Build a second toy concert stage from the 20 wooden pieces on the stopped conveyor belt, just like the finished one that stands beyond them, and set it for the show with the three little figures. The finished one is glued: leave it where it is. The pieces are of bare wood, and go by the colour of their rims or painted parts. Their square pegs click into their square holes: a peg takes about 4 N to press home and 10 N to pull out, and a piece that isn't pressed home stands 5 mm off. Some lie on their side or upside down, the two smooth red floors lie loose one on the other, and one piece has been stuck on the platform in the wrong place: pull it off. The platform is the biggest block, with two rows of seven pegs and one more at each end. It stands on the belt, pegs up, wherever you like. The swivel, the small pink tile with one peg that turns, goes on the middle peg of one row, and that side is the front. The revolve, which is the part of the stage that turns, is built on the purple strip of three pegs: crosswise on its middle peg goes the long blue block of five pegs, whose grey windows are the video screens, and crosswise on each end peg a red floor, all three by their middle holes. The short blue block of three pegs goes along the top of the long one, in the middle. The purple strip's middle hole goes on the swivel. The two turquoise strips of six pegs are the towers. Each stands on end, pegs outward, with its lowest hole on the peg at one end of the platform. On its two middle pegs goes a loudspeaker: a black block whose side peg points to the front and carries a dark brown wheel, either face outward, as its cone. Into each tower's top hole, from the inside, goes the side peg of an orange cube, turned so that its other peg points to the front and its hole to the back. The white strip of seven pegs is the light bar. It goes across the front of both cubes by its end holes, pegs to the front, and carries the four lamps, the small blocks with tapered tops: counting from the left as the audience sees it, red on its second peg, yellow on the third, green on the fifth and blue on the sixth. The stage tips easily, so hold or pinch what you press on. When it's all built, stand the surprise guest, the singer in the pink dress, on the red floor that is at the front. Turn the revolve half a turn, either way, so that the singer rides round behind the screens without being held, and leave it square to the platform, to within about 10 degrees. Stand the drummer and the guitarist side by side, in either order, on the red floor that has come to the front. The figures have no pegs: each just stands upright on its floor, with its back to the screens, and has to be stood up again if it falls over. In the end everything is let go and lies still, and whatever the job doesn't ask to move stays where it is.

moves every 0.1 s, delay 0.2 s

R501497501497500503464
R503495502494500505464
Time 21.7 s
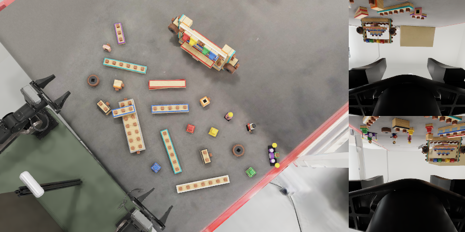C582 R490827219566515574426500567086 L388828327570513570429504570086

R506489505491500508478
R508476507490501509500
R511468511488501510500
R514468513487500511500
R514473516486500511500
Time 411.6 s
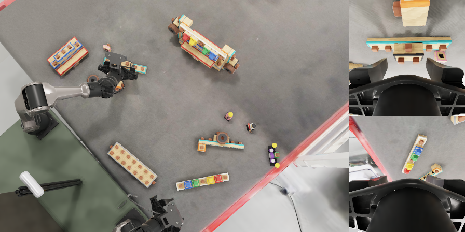C582 R501821208549582529451499587071 L443857356514576563402500522081

L497512505
L497513505
L497512505
L497509504
L496507503
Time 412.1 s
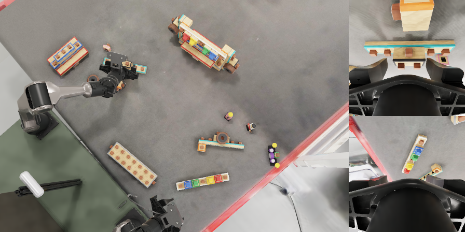C582 R501821208549582529451499587071 L444860357514576563403500523081

L496505503499497501500
L496504503499497501500
L496504503
L496504502
L497503502
L498501501
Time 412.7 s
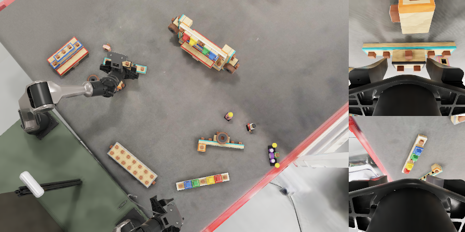C582 R501821208549582529451499587071 L443862358514577563402499522081

L498500501
L499499501
L499498501
L500498501
hold
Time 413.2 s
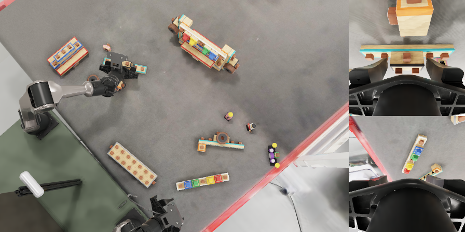C582 R501821208549582529451499587071 L443862358512577562402499521081

hold
hold
hold
L500500500500500500469
L500500500500500500469
L500500500500500500483
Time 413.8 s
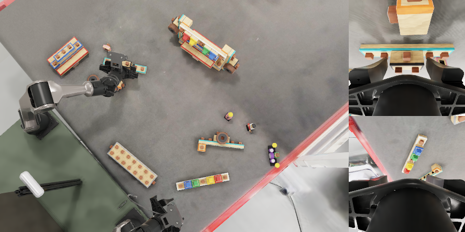C582 R501821208549582529451499587071 L443862358512577563402499520067

L500500500501500500487
L500500500500500500487
L500500500500500500487
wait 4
L501486498501501500490
L501471496501502501490
L501463491504509505490
L502459486507516508490
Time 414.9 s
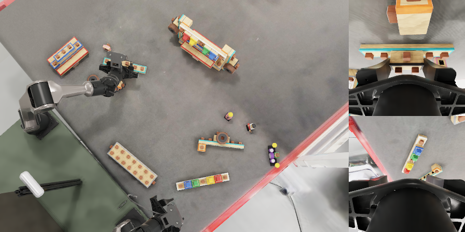C582 R501821208549582529451499587071 L442860358511577563402498520063

L502465481509520510490
L501471480509521512490
L498477480509521513490
L497479481510522514490
L496481481510522514490
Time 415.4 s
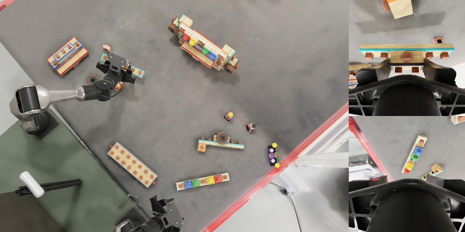C582 R501821208549582529451499587071 L443847352516573567410483541063

L496482481510522514490
L496483481510521514490
L495485482511521515490
L495487482511521515490
L494488483511521515490
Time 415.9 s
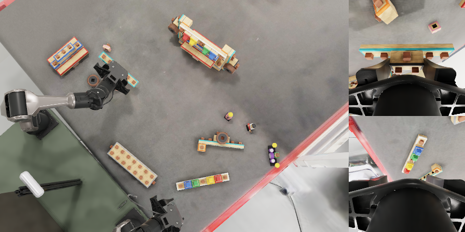C582 R501821208549582529451499587071 L441839343523568569433460562063

L494490483511521515490
L494491484512521515490
L493493484512521516490
L493494484512521516490
L492496485512520516490
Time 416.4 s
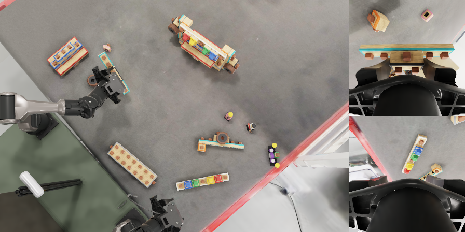C582 R501821208549582529451499587071 L438835337529564571458442570063

L492497485512520516490
L492499486512520516490
L492501487512520517490
L491503487513519517490
L490504488513519517490
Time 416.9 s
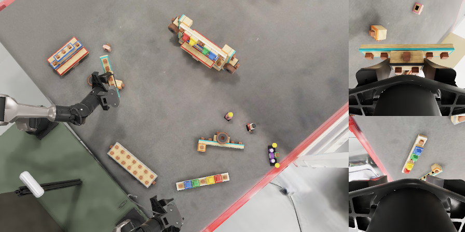C582 R501821208549582529451499587071 L434833330536562570490428568063

L490505488513519517490
L490506489513519517490
L489508490513518517490
L489509490513518518490
L488511491513518518490
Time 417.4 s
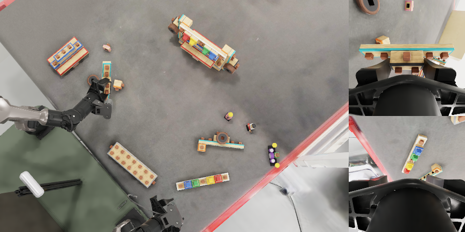C582 R501821208549582529451499587071 L430834325541559569522420556063

L488512492514518518490
L487513492514518518490
L488514493514518518490
L487515494514517518490
L487516494514517519490
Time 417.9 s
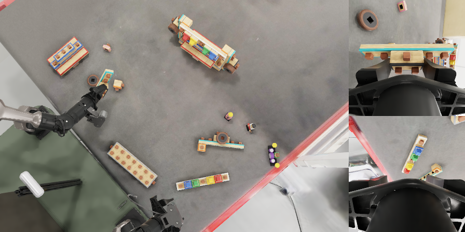C582 R501821208549582529451499587071 L424837321545559567551421534063

L486517494514517519490
L486518495514517519490
L485519497514517519490
L485520498514516520490
L485521498514516520490
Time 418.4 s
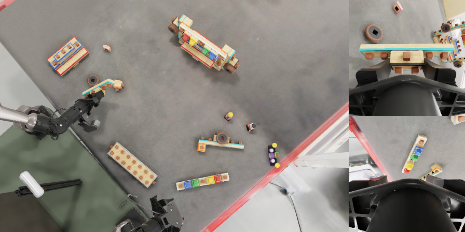C582 R501821208549582529451499587071 L418842318548559565573432508063

L484522497514516520490
L483523498514516520490
L483523500514516521490
L483522502514515520490
L484520502513513519490
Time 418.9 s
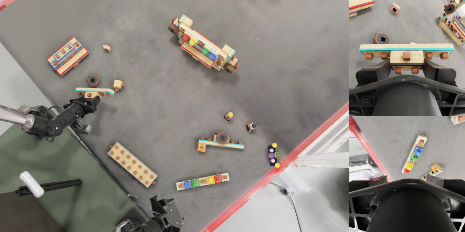C582 R501821208549582529451499587071 L412848317548560564585451481063

L485518503511510516490
L487516504510508514490
L487515505509506513490
L488514505508505513490
L488514505508505513490
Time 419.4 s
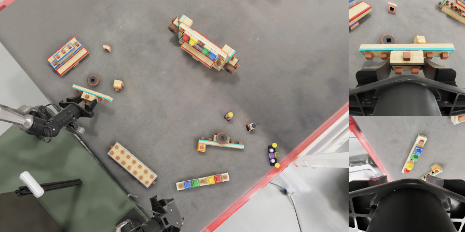C582 R501821208549582529451499587071 L408852317549561562587467464063

L487515505508505513490
L487515506508504512490
L489512506507502510490
L491510506506501508490
L492508506506500507490
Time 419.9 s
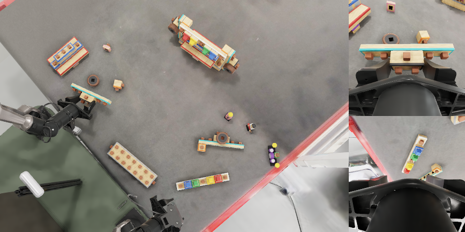C582 R501821208549582529451499587071 L406855316548563562587476457063

L492508506505499506490
L492508506505499506490
L492508507505499506490
L493505506504499504490
L495502505503499502490
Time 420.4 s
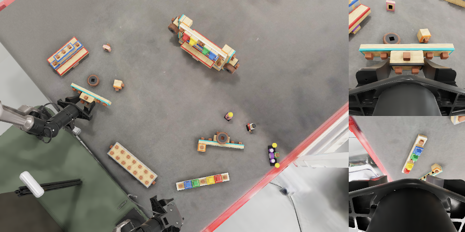C582 R501821208549582529451499587071 L406856317546563562587480456063

L497500504
L498499503
L499499501
hold
hold
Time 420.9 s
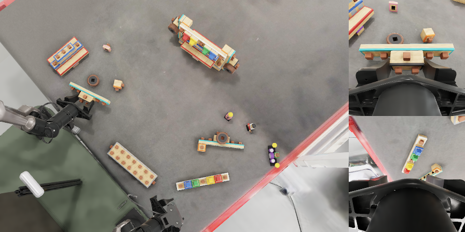C582 R501821208549582529451499587071 L405857318545562564588483456063

L493507502504503507490
L487513503507506513490
L488512503506506512490
L492512502504505508490
L496513501502503505490
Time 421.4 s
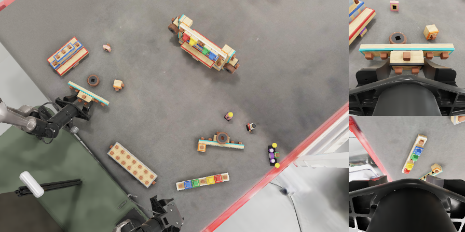C582 R501821208549582529451499587071 L401860319541563565587493451063

L498514499501503503490
L498514498
L498512498500501502490
L498509499
L498508500
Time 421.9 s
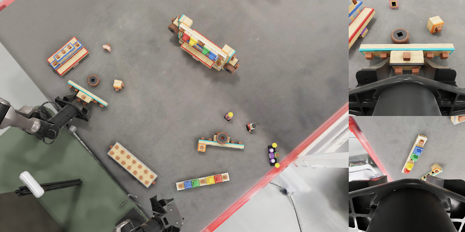C582 R501821208549582529451499587071 L401864319541563566585499448063

L497509500
L497510500
L497507500
L497504500
L496502501
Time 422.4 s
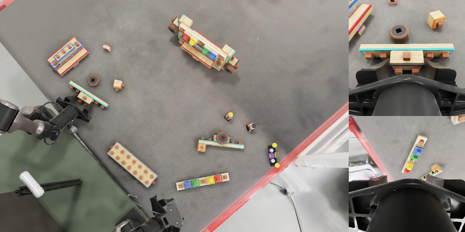C582 R501821208549582529451499587071 L401867319541563566585500447063

L496501501
L496501501
L496501501
L496501501
L496501501
L498501501
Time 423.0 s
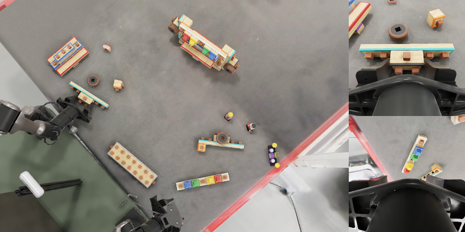C582 R501821208549582529451499587071 L401867319541563566585500447063

hold
hold
L500500500500500500515
L501500500500500500515
L501500500500500500510
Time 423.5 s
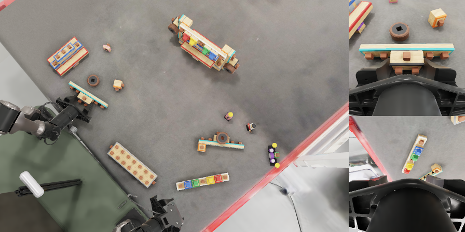C582 R501821208549582529451499587071 L400867319540563566585500448066

hold
L500495498
L499491496
L497482492
L496475489
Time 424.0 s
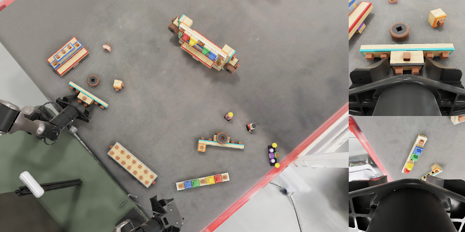C582 R501821208549582529451499587071 L400867318540564566585501447077

L508464485499496499500
L520458483497492500500
L533464488496491500500
L540473495496491501500
L544480501496492501500
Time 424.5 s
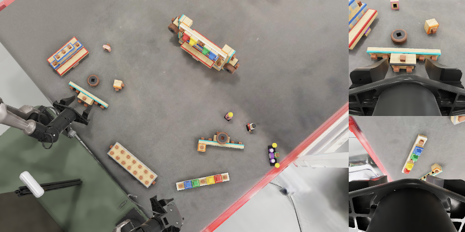C582 R501821208549582529451499587071 L403854313535566567589499455077

L535487501497496500500
L535491506497497500500
L539493512497496499500
L547492515496495499500
L539493510496498498500
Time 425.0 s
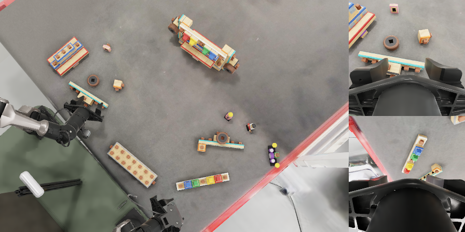C582 R501821208549582529451499587071 L415851316522570568595501469077

L538496513496499497500
L537498517496499497500
L538498518496499496500
L536497516496500495500
L529494509497502494500
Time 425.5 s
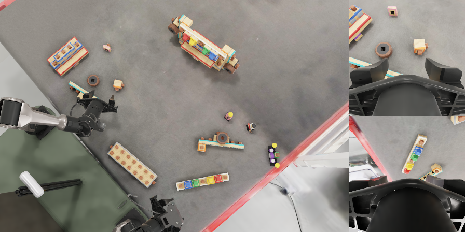C582 R501821208549582529451499587071 L425853323511574567598504479077

L526494508498503494500
L524494508498503494500
L524495508498503494500
L524493507499503493500
L523492506499504493500
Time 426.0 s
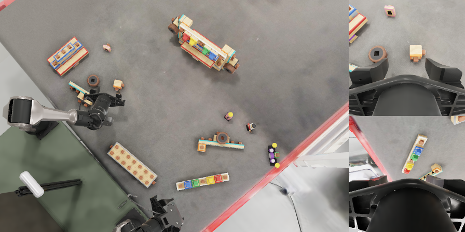C582 R501821208549582529451499587071 L429855328507576565599505484077

L523492506499504492500
L524491506499504492500
L524491506499504492500
L522489504499505493500
L520488502499505493500
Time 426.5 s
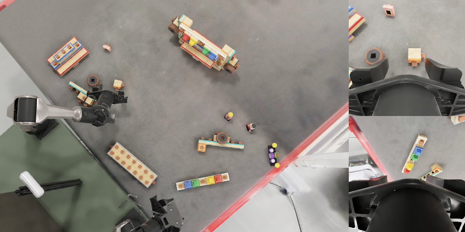C582 R501821208549582529451499587071 L431857331505576564599506486077

L519487500500505492500
L519487499500505492500
L519487499500505492500
L519487499500505492500
L516488500500504493500
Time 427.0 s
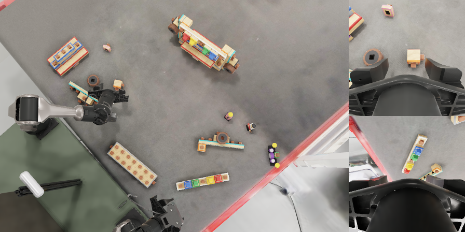C582 R501821208549582528451499587071 L432857331505577564599505486077

L511489500500503495500
L507492501501502496500
L503496501
hold
hold
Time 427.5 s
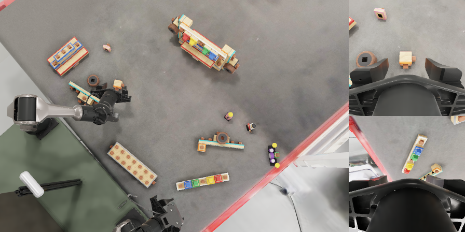C582 R501821208549582528451499587071 L436855331512576564598499482077

hold
hold
hold
hold
hold
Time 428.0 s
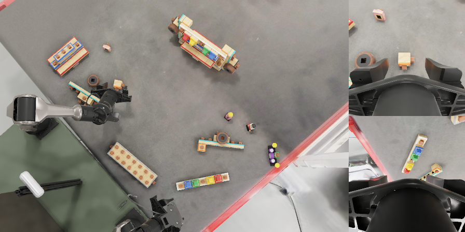C582 R501821208549582528451499587071 L436854331513576564598498482077

hold
hold
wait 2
L501508502499500501484
L502515505499500501484
L502522507500500501492
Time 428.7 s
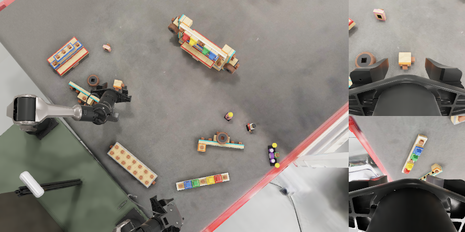C582 R501821208549582528451499587071 L436855331513576564598498482069

L501525508
L501522507
L501518506
L500515505
L499514504
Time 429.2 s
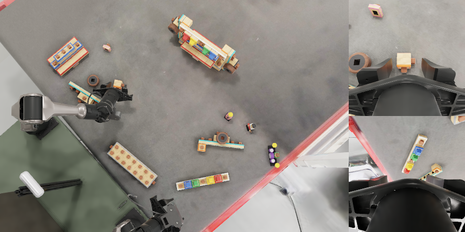C582 R501821208549582528451499587071 L437862334513576564598498482061

L499512503
L499512503
L498512503
L498512504
L498509503
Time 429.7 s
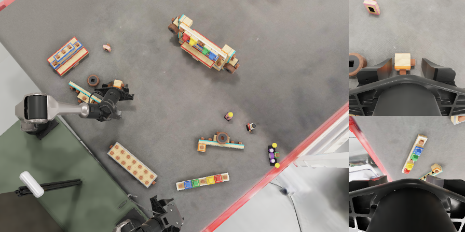C582 R501821208549582528451499587071 L437866335514576563598498481061

L497506502
L497504501
L497503500
L497503500
L497503500
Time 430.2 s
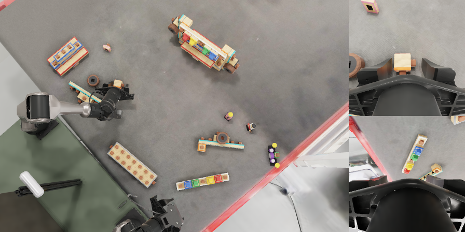C582 R501821208549582528451499587071 L437867336514576563598498481061

L497503500
L498502500
L498501500
hold
hold
hold
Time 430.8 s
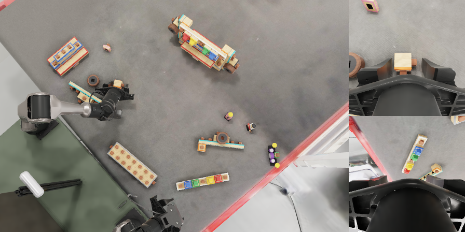C582 R501821208549582528451499587071 L437868336513576563598499481061

L499499501500500501468
L500500500500500501468
L500500500500500500482
L501499501500500500488
L501499500500500500488
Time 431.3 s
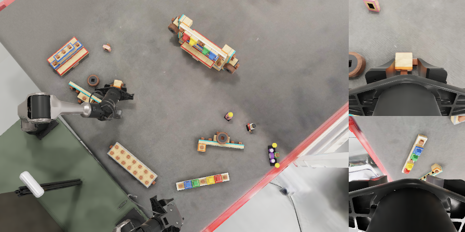C582 R501821208549582528451499587071 L437868336512576563598500482042

L501499500500500500487
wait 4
L500492500
L499484500
L499478502498497497490
L501474504496494492490
L501479507494490487490
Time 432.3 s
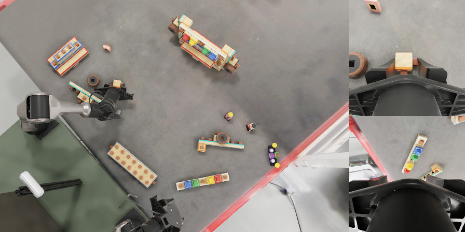C582 R501821208549582528451499587071 L436865336511577563599500483042

L501484509493488484490
L503489510492487482490
L505491508491487480490
L506493507491487479490
L506493507490487479490
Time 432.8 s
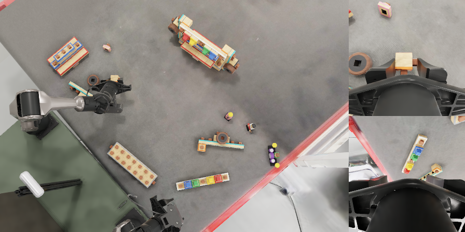C582 R501821208549582528451499587071 L435860340513580559598483502042

L506494507490487479490
L507494506490487479490
L508494506491487478490
L509493506491487477490
L509493506491488477490
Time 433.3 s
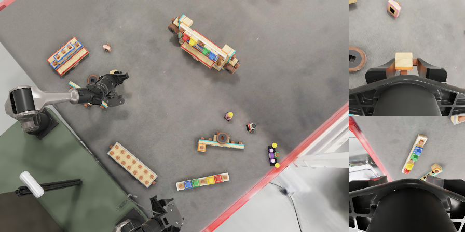C582 R501821208549582528451499587071 L434858345519582555589462525042

L511492506491488476490
L511491506491489476490
L512490506491489476490
L514489506491490475490
L515488506491490475490
